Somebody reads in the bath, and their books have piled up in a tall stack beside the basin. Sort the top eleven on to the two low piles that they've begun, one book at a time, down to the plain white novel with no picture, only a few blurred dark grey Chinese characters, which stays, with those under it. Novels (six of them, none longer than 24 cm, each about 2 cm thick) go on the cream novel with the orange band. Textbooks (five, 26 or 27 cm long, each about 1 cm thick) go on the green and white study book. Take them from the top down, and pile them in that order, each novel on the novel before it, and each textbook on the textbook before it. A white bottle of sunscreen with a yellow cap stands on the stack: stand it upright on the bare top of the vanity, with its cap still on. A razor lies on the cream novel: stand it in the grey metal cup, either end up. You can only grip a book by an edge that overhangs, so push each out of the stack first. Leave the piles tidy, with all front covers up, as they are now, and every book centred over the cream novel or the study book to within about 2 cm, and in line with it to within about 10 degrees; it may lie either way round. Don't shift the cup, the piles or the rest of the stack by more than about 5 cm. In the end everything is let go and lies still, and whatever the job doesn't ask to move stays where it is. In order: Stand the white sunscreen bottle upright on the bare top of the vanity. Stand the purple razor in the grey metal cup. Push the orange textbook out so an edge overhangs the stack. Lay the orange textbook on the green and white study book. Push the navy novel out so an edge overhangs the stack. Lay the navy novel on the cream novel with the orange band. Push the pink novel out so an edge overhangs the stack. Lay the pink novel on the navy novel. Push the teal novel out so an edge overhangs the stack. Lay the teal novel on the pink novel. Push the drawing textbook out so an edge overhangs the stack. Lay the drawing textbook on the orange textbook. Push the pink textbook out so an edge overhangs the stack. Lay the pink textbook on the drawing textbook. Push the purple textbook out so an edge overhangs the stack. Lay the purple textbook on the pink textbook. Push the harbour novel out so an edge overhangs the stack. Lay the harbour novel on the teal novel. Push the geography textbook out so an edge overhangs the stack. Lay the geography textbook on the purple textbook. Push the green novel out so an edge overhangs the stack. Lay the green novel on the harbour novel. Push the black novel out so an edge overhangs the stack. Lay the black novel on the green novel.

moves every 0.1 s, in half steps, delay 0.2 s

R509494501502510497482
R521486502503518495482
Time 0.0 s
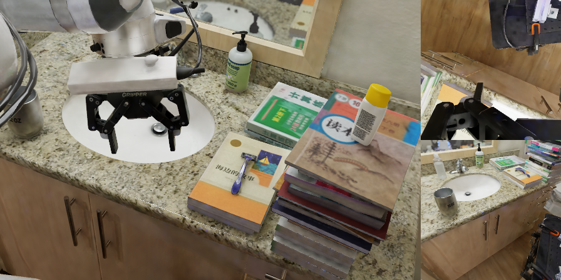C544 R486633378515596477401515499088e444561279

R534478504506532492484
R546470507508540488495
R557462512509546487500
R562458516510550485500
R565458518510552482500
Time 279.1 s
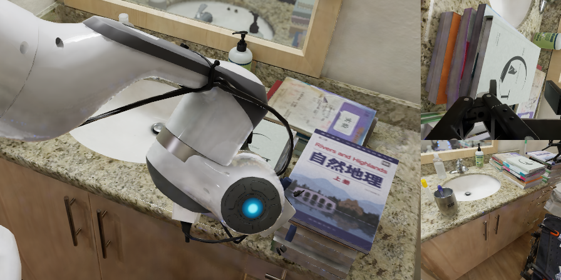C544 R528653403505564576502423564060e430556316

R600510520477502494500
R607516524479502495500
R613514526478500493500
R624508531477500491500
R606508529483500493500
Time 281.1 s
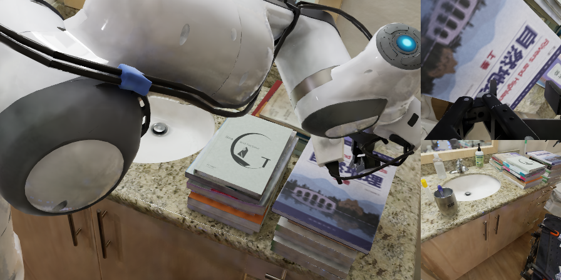C544 R582652409517592535482468593060e473562328

R591520593456488480500
R591520591456488480500
R578524570468490483500
R571544556475492488500
R562560540481494489500
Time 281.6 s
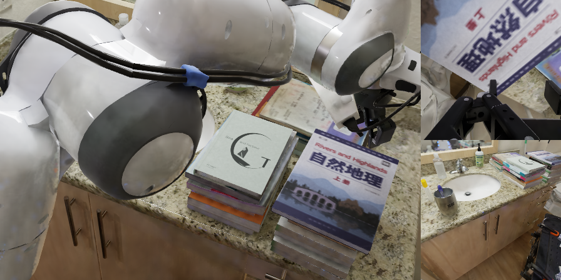C544 R591651423527595512472496596060e483570338

R558568532482496490500
R550562529484496492500
R539558524489496495500
R534552518493496496500
R528550512
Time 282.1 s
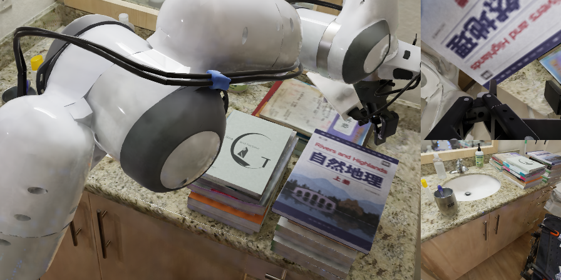C544 R596657427531595503470507595060e487576345

R528548509
R525548510
R524548511
R523550513
R524544514
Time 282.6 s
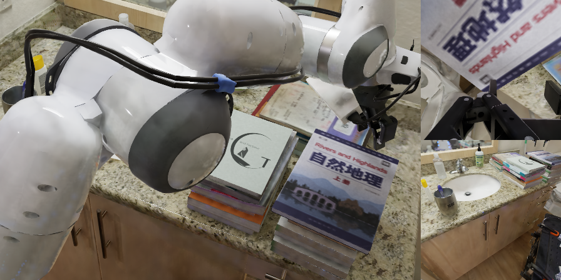C544 R597661427531595501470508595060e489578346

R524540514
R524536514
R524534514
R523534516
R523534516
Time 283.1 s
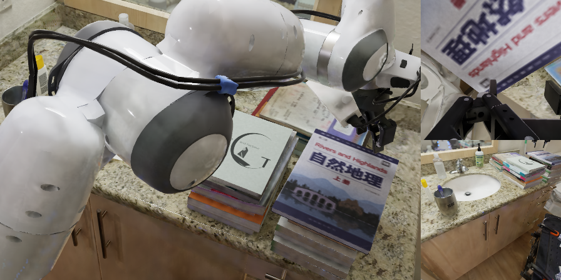C544 R597662426531595501470509595060e490579347

R520532513
R515522510
R510508507
R507496504
R503490502
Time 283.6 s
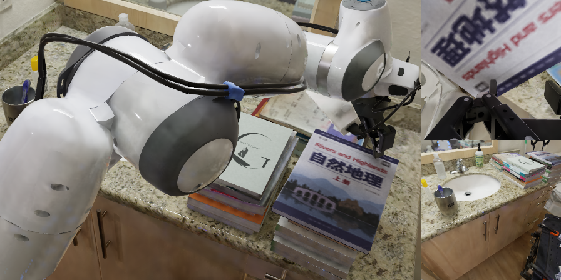C544 R599668428533595502469509594060e491581348

R500490500
R497496498
R495500497
R493502496
R493502496
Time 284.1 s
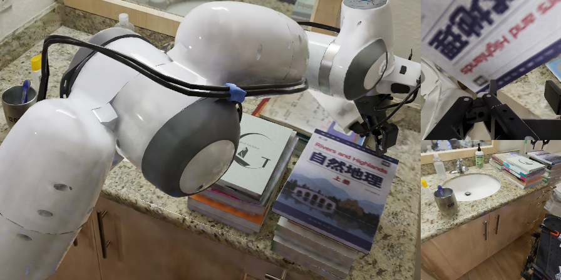C544 R600666429533594502469509595060e491582348

R493502496
R495502494
R496502495
R495500497
R497500498
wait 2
R499512497
R502524497
R502530497
R503530499
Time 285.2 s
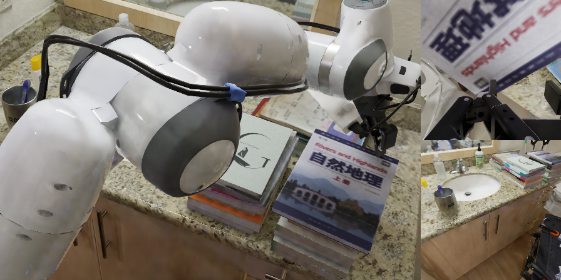C544 R600667428533595501469509595060e492582348

R502524494
R498518489
R490518472
R480518455
R472518442
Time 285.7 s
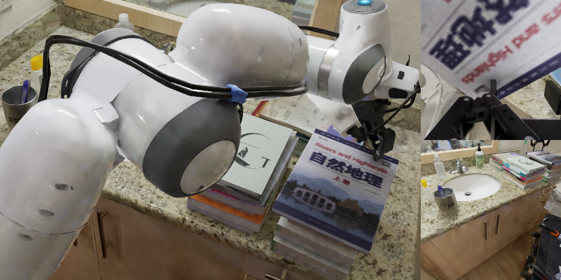C544 R599669428532595501469509594060e491581348

R467518434
R470516441
R473514450501502503500
R485488473503512507500
R493460493505520511500
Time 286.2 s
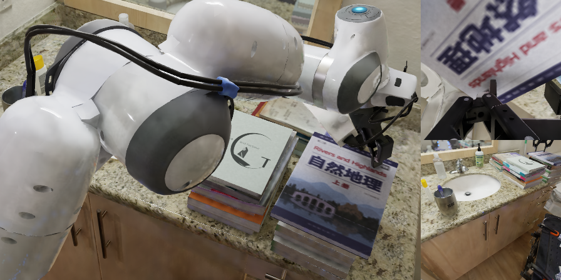C544 R597669421533594502469509595060e488577345

R490444490508532517500
R486430485513540521500
R472442466514546522500
R462460445515548525500
R469480453512534518500
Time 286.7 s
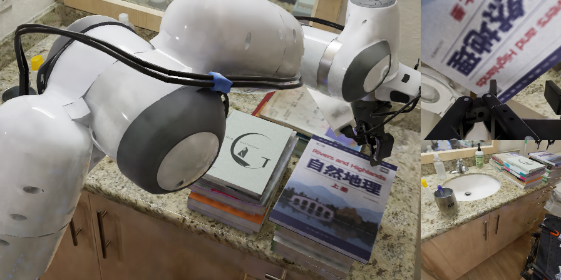C544 R594661418525597500486504599060e487575343

R462490443512536518500
R450494435511540520500
R454496447509532516500
R449492439510534517500
R444490433514538519500
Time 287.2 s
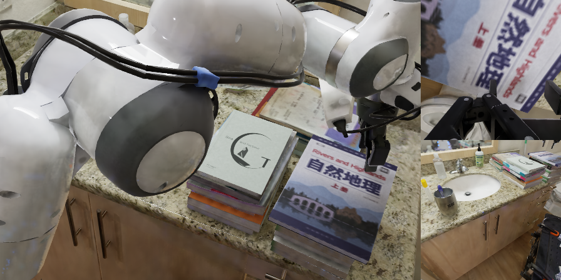C544 R589659408514599501510498599060e484571339

R452492446512530515500
R449490436510534517500
R442488432512540518500
R437490428514546522500
R438488424516550523500
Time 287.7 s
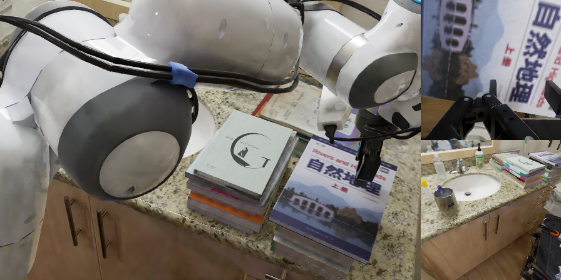C544 R582657398504600504531495595060e479566333

R443488427518550524500
R446490434518550524500
R450492442518550524500
R454494447518552524500
R459496453518552524500
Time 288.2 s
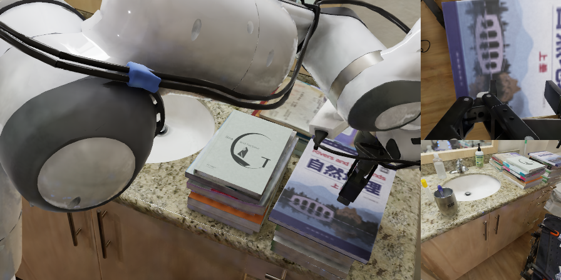C544 R573656386491599514559494581060e473562327

R463496458518552524500
R468496461518552524500
R472496466518550524500
R475496469518550524500
R477496473518552524500
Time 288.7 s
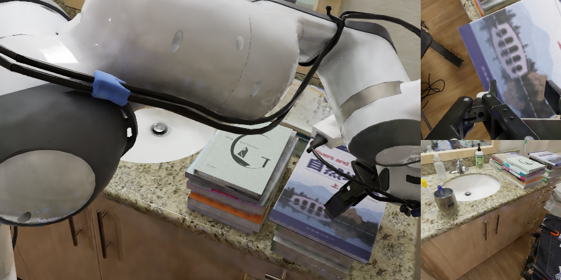C544 R569656378483595527581498558060e470560323

R482496476519552525500
R484496477519552525500
R487496479520552523500
R489498480519552522500
R490498483519552525500
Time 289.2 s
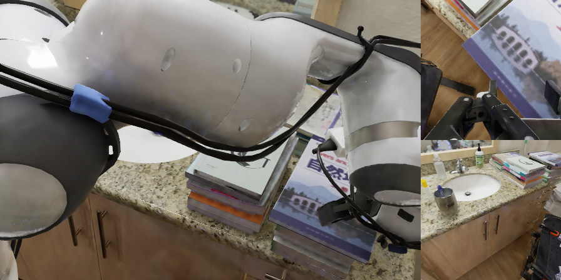C544 R567656373479588543595507531060e469559320

R493498486519552525500
R495498487519552525500
R495498487519550525500
R496500485519550525500
R496500485519550525500
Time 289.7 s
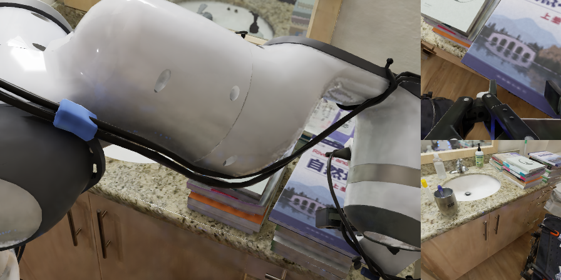C544 R566657370481579558598521503060e468559317

R497500483520550528500
R498502484520550531500
R500502483520548531500
R498504482522546532500
R498506482522544535500
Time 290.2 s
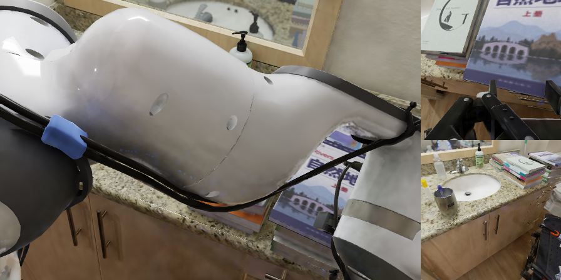C544 R567658368487569571590539480060e468559315

R498508482523544537500
R500510483525542538500
R502514482526538540500
R505520482527534542500
R508524481527532542500
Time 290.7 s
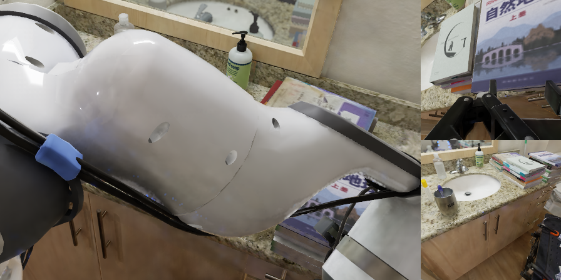C544 R566659365492555583572561467060e469559314

R508528481527528545500
R510528482530526545500
R510530482532522546500
R511532481532520546500
R513532480533516547500
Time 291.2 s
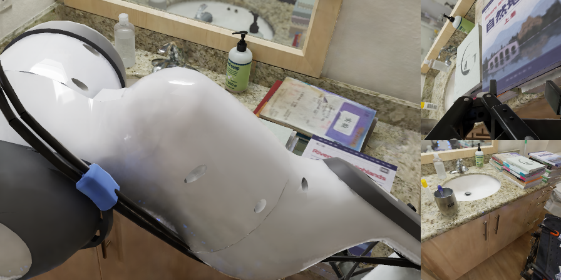C544 R564662363493537592548583470060e477562313

R518532481533514547500
R521532483535514545500
R524534482535512545500
R522534493533512544500
R521532505531512543500
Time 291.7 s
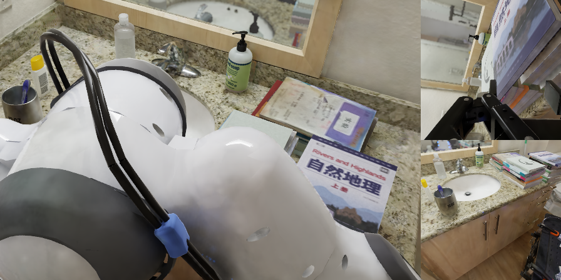C544 R563667360493514599520597487060e488569312

R520524528522508532500
R519514547515506520500
R519506540507504512500
R519498540503502507500
R517498536
